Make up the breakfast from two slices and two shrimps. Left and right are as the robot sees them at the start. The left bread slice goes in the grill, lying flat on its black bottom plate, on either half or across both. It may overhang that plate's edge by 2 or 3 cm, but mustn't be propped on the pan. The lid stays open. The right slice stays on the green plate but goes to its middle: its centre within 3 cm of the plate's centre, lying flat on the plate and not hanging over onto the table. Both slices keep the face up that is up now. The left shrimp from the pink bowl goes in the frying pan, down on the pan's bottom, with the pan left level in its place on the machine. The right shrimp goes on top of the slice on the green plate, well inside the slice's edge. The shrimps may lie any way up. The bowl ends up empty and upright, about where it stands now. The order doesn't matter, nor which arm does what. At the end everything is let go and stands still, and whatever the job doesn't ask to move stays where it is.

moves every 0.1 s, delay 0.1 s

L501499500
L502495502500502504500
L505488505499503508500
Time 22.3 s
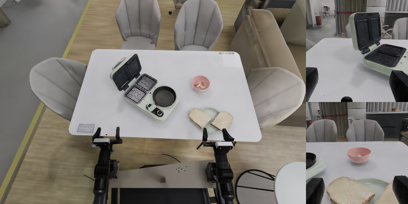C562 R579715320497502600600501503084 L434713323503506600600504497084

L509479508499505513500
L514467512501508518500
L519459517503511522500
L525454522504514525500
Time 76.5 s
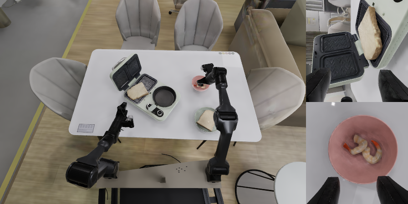C562 R581730405492593536598501521043 L455717357523532592494595468054

R497496512506501503500 L501516502495501502500
R497496512506501503500 L501517502495501502500
R497496511506501503500 L500516503495500502500
R496498519506503504500 L500516503495500502500
R496500527507505505500 L500516503495500502500
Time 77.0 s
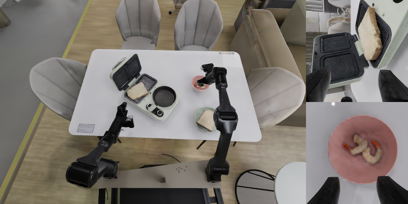C562 R581730406492593537598501521043 L455717357523532592494595468054

R495504531507507506500 L501516502495501502500
R494508528506508506500 L501516502495501502500
R493511525504507506500 L501516502495501502500
R492513524504507506500 L501516502495501502500
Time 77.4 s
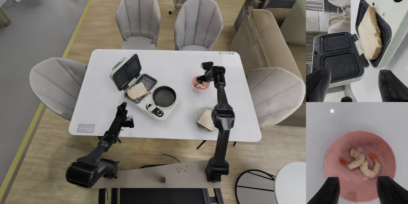C562 R581733413492591541599502516043 L455717357523532592494595468054

R493513520503506505500 L501516502495501502500
R493512515502505505500 L501516502495501502500
R493509512502504504500 L501516502495501502500
R493503508502503503500 L500515502496500502500
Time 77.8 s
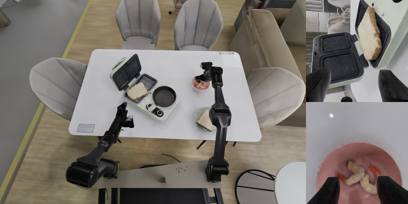C562 R581740419492590542599504510043 L455717357523533592493594468054

R493501507502503503500 L500511502497500501500
R493500506502502503500 L500506501
R494500506502502503500 L499503501
R494501506502502503500 L499502501
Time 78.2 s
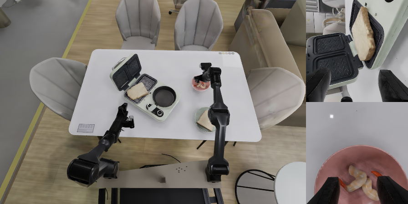C562 R580743420492590542600506507043 L456720358523536590492593465054

R494501506502503503500 L499502501
R493499506502502503500 L500502501
R494496506502502503500
R494494504502501502500 L500502501
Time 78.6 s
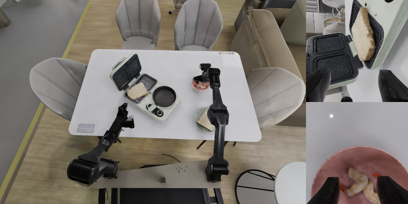C562 R580745421492590542600507505043 L456720358523536590492593465054

R495492503502501502500
R495492502
R495492502
R495492502
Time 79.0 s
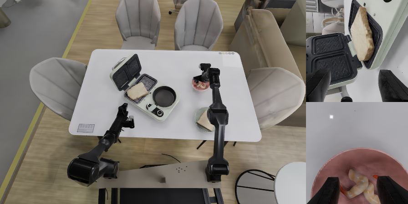C562 R580745421492590542600507505043 L456721358523537590492593464054

R495492502
R495492502
R496493502
R497494502
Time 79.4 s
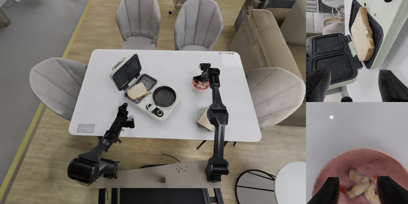C562 R579745422492590543600507505043 L456721358523536590492593465054

R498495501
R498495501
R498495501
R498495501
R498495501
R498495501
R498495501
R499496501
R499497501
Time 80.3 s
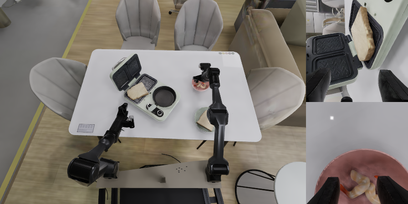C562 R579744422492590543600507505043 L456721358523536590492593465054

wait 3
R500508501499500500500
R501516501498500500500
R501516501
R501520501497500500500
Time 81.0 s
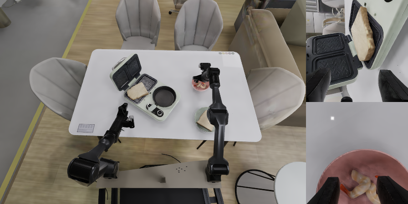C562 R579745422491590543600508505043 L456721358523536590492593465054

R501521502
R501520502
R501517501498500500500
R502515502
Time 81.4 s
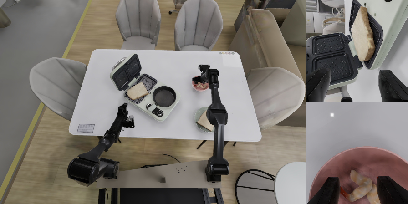C562 R579749421491591540600508504043 L456721358523536590492593465054

R502516503
R502515503499500500500
R502514504
R502513503
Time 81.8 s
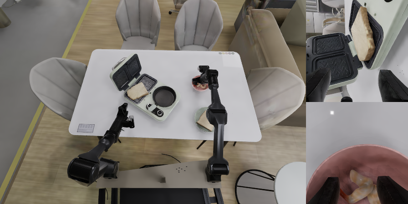C562 R578752421491592539600508504043 L456721358523536590492593465054

R501510502
R501508502
R501506503
R502507503
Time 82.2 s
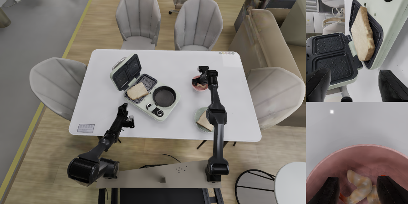C562 R578753421491592538600508504043 L456721358523536590492593465054

R502506503
R502506504
R502506504
R502506503
R502507503
R502507503
R502506503
R502507503
R502506503
R502509503
R502512504
R502512504
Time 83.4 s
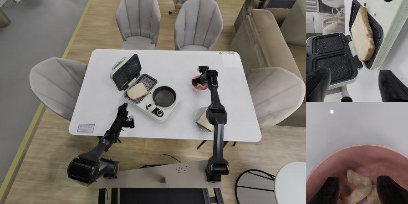C562 R578753421491592538600508504043 L456721358523536590492593465054

R502515505500500500500
R502517505
R502517504
R502517501
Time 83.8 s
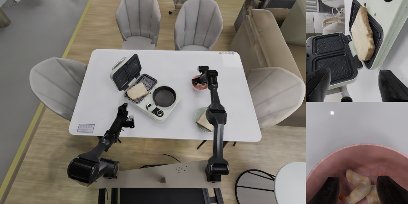C562 R578753422491592539600508505043 L456721358523536590492593465054

R502517501
R502516502
R502517501
R502517501
R502517500
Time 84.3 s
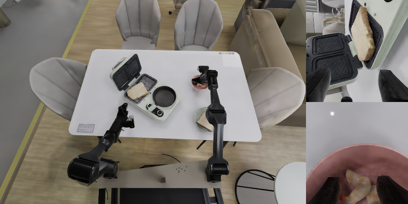C562 R578753422491591540600508505043 L456721358523536590492593465054

R502517500
R502517500
R502517500
R502517500
R502517500
R502517500
R502517500498500498500
R502516500498501496500
R503517500498501494500
R503517499498502492500
R503517499498502491495
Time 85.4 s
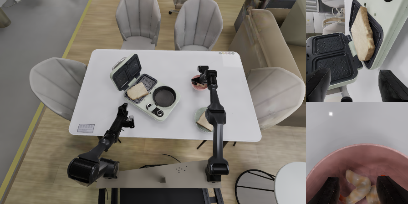C562 R578753422493591540600506504043 L456721358523536590492593465054

R504518499498502491495
R504517500498501491493
R504516500499501491495
R505516500499501492495
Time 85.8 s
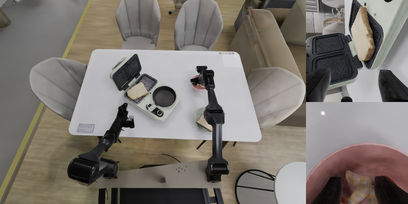C562 R578754422500592540600499502036 L456721358523536590492593465054

R505516500499501492500
R505515502499501494490
R504515502500500496490
R504515502499500497490
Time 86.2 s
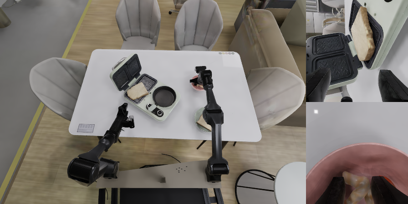C562 R578754422505592539600494501028 L456721358523536590492593465054

R504516502499500497490
R504516502499499497490
R504517500498499497490
R504517500498499497490
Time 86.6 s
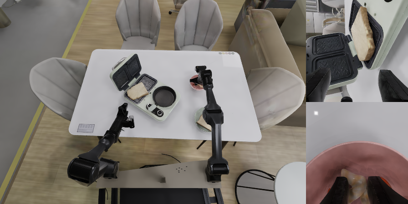C562 R578753422505592540600494500020 L456721358523536590492593465054

R504517500498500497495
R504517500498500497495
R504517500498500497495
R504517500498499497505
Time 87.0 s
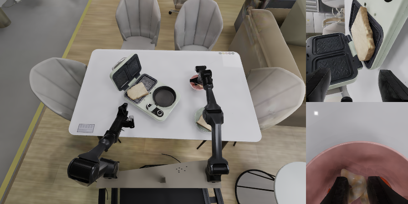C562 R578753422505592540600494500020 L456721358523536590492593465054

R504517499498499497500
R504516499498499497500
R504516500498500497500
R504517501498499497500
R504517500498499497500
R504517498498499497500
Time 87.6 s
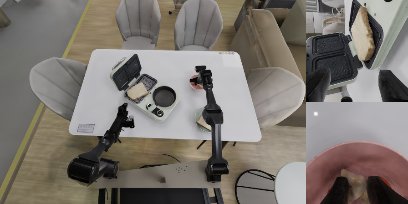C562 R578753423505591540600494500020 L456721358523536590492593465054

R504517498497500497500
R504516500498499497500
R504516501499499497500
R504517499498499498500
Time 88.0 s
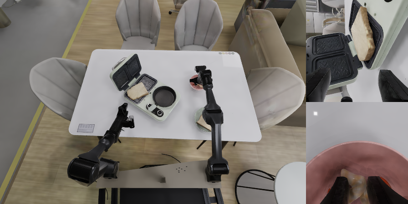C562 R578753422506591540600494500020 L456721358523536590492593465054

R504517500498499498500
R504516501
R504517501498499497500
R502507500499499498500
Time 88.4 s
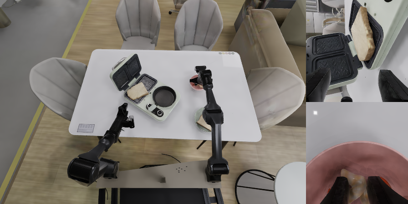C562 R578753422506592540600494500020 L456721358523536590492593465054

R499497498500499500500
R499489494
R499481493500499501500
R499472494502499502500
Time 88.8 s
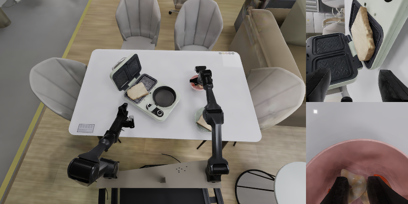C562 R578753421505592539600494500020 L456721358523536590492593465054

R499465494503499502500
R500472496503499501500
R502483498
R503494500
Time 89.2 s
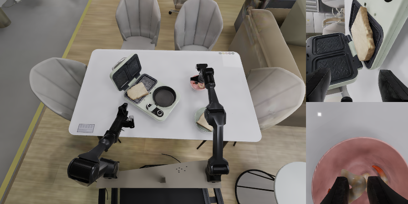C562 R577744419503591541600497501020 L456721358523536590492593465054

R503498500
R503498500
R503498500
R503498500
R503498500
R503498500
R502497501
R502497501
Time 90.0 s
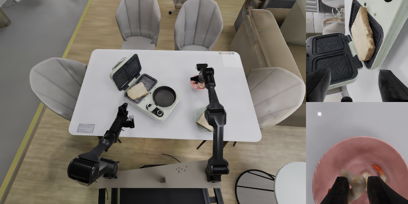C562 R577744419503591540600496501020 L456721358523536590492593465054

R501497501
R501498501
R500498501
R500498501
R493484498502498501500
R486470494503497502500
R477466489503495502500
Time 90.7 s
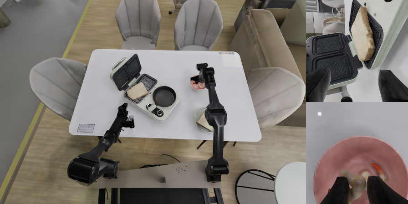C562 R577742418503591541600496502020 L456721358523536590492593465054

R467469485502494503500
R466479485500494502500
R463491483498494502500
R462498481496495502500
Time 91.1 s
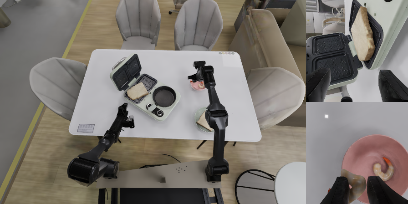C562 R568731414498590543600498508020 L456721358523536590492593465054

R461502480495495503500
R459502480496495503500
R458502479496495503500
R459502480496495503500
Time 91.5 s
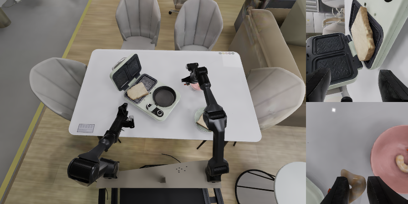C562 R556731408494592539599500515020 L456721358523536590492593465054

R459503479496495503500
R459503479496496503500
R459503479497496502500
R459503479497496502500
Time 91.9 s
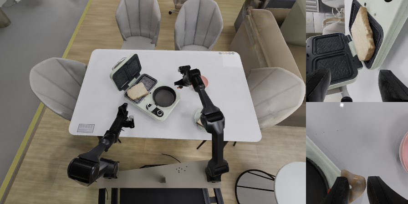C562 R543730401489593536598503521020 L456721358523536590492593465054

R458502479497495503500
R460503479497495503500
R460507479497495502500
R459512479496495502500
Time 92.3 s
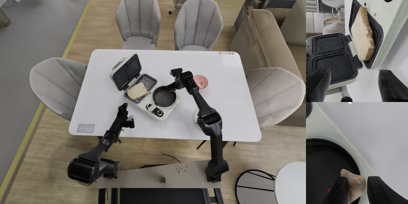C562 R530729395485593533596506527020 L456721358523536590492593465054

R466513484496497501500
R473523489495498500500
R480534494494499499500
R484542498493500498500
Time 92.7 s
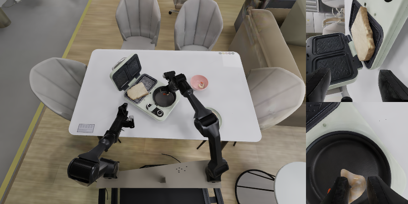C562 R520731390482594530595508531020 L456721358523536590492593465054

R486544501493500498500
R489531502495500499500
R493518501
R495509501499501500515
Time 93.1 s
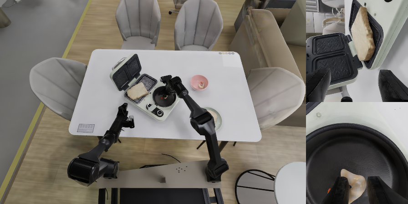C562 R517742389485596524595507531019 L456721358523536590492593465054

R495505501500501501515
R495505501500500501510
R496505501
R496505501
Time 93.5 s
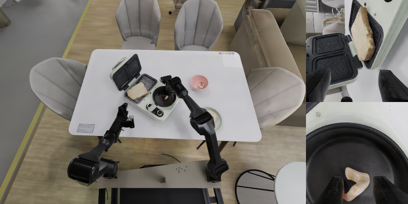C562 R517742389485596524595508531033 L456721358523536590492593465054

R496506501
R499491497
R501476492502500502500
R513467494504498501500
R523465498505497500500
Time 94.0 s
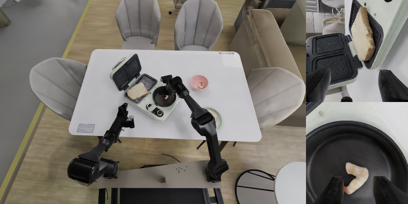C562 R518737388484595525595508531033 L456721358523536590492593465054

R533481507504496497500
R541497515502496495500
R542508518501496494500
R542512519500496493500
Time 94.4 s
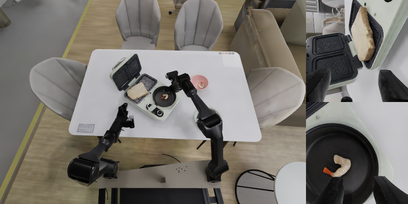C562 R527728389484594530593504536033 L456721358523536590492593465054

R541511519500495493500
R540510519501495494500
R542510520501495494500
R542510521501496494500
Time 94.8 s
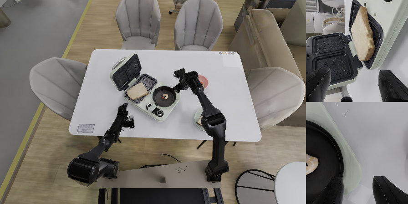C562 R541729394488594531591498541033 L456721358523536590492593465054

R541510521501496494500
R541511521501496493500
R541511521501496493500
R541511522502496493500
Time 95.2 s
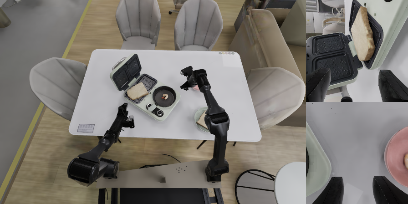C562 R554729399492594533589492545033 L456721358523536590492593465054

R542512522502496493500
R543512523502496493500
R539512520501496494500
R533516519501497494500
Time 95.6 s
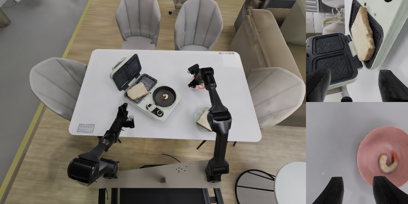C562 R568730405496593536586485549033 L456721358523536590492593465054

R527518517500497495500
R521519515499498496500
R516517511499499497500
R513516510
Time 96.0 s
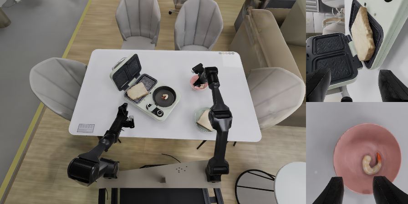C562 R576733409498593537584481551033 L456721358523536590492593465054

R511514509499500498500
R510514509
R510514508499500498500
R509514507
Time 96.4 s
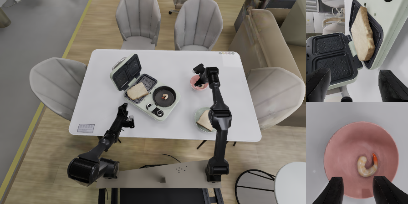C562 R578736411499593537583480552033 L456721358523536590492593465054

R509513507499500498500
R509513507
R508511506
R507509504
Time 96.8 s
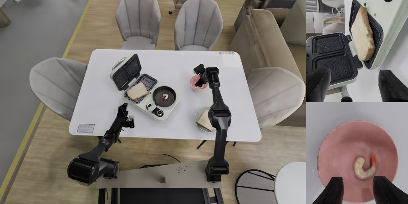C562 R579738412499593536583480553033 L456721358523536590492593465054

R506507503
R505506503
R505506503
R505505503
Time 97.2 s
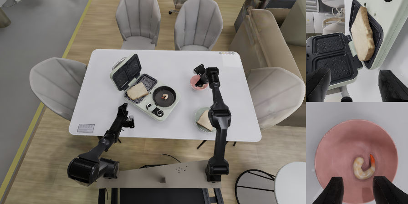C562 R580739412500593536583480553033 L456721358523536590492593465054

R504505503
R502503502
R501501502
R501501502
